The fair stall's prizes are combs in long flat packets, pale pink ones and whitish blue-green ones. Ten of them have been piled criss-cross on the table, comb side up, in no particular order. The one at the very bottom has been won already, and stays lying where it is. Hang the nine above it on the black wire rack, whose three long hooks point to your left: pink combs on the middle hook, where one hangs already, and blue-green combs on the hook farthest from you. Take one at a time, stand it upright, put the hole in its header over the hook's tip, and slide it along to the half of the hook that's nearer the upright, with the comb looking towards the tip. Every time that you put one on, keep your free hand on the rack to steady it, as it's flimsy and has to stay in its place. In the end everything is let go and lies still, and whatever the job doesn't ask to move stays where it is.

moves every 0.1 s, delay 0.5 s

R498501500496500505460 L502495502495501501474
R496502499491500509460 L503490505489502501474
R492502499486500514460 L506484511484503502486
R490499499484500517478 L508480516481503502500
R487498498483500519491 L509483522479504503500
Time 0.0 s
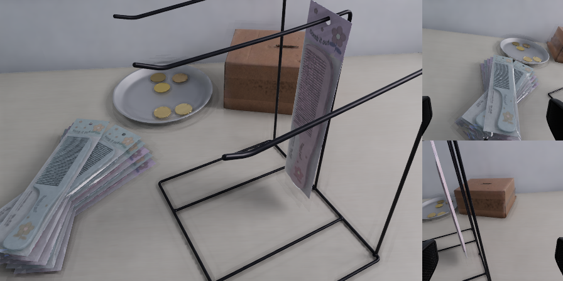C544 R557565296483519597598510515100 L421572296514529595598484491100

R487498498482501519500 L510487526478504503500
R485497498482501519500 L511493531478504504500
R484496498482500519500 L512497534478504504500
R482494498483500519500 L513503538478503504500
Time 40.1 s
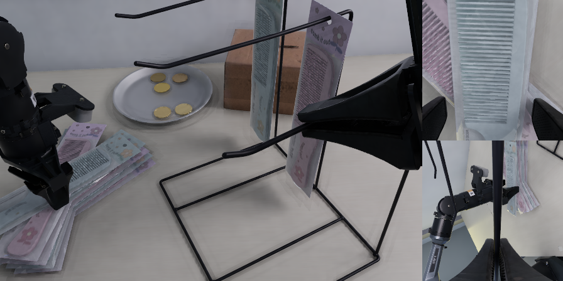C544 R514547298422546542527586456004 L436605333496600496569500428074

L499503500499500500490
L499502500499500500490
L500502500499500500495
L500502500499500500495
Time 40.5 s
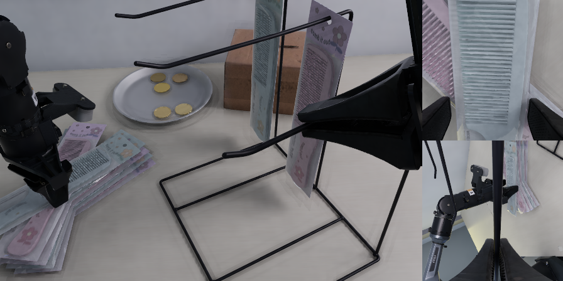C544 R514547298422546542527586456004 L436605333496600496569500428064

L500502499500500500495
L500502499500500500505
hold
L499501498
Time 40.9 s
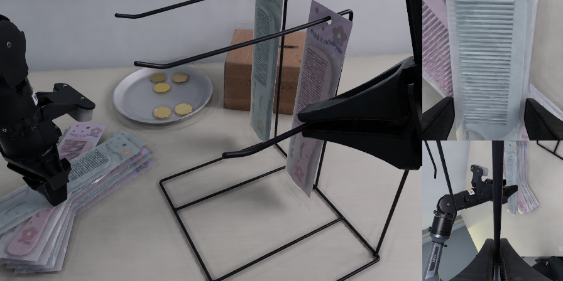C544 R514547298422546542527586456004 L436605334497600495569499428060

L499501498
L499501498
L498492498504500500500
L497482498508500500500
L497472497515501501500
L498463500521502502500
L500459505526502502500
L504460506528504501500
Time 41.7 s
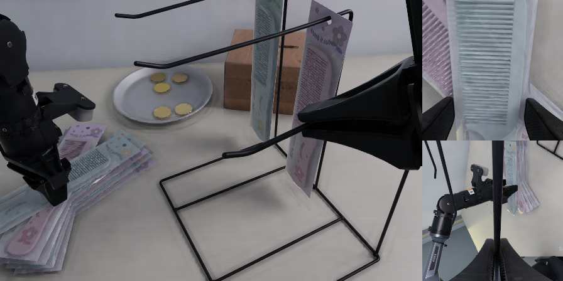C544 R514547298422546542527586456004 L436605334497600495569499428060

L506463506528505499500
L507464506528505498500
L509466506528506497500
L510466506528506495500
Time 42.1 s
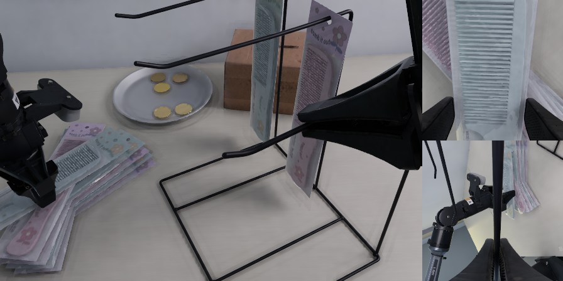C544 R514547298422546542527586456004 L433600331495600507569508428060

L512467506528507493500
L513467506528507492500
L515468505527508490500
L517468505526509488500
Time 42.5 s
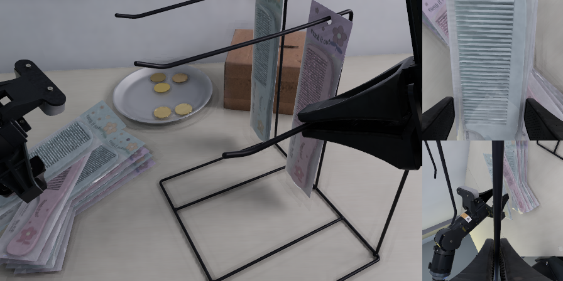C544 R514547298422546542527586456004 L433591330496594533565527429060

L518468504524509485500
L518468504523509483500
L518469504521509481500
L520470504519511480500
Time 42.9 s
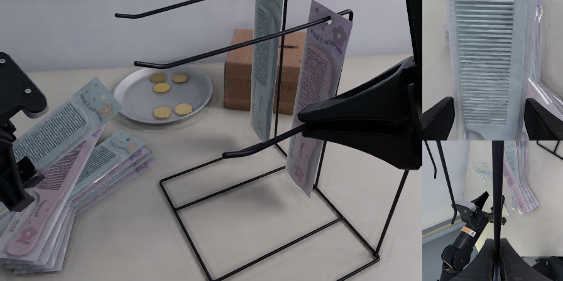C544 R514547298422546542527586456004 L435586330503583556563541434060

L522471503514512478500
L524473501510514477500
L524476501506514476500
L524481500502515477500
